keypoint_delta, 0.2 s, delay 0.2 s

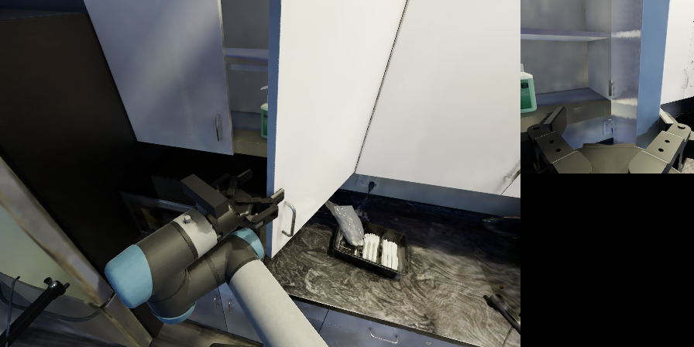R 9 320 372, 69 0 73, 73 -1 -69, 85. Camera 992, 0 62 79, 100 0 0

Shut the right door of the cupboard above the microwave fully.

R482499515487500507499499507
